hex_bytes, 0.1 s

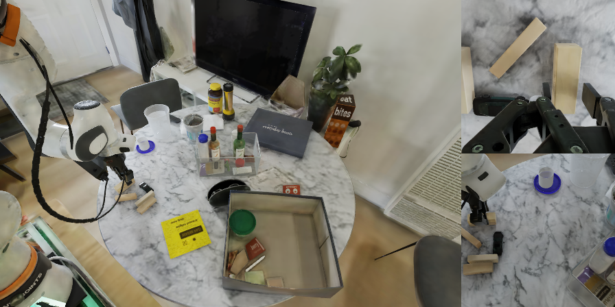R -404 700 557, 0 100 0, -81 0 58, 40. Camera 736, 1 70 71, 100 -1 0

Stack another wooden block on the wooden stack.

8008008008008008007CD
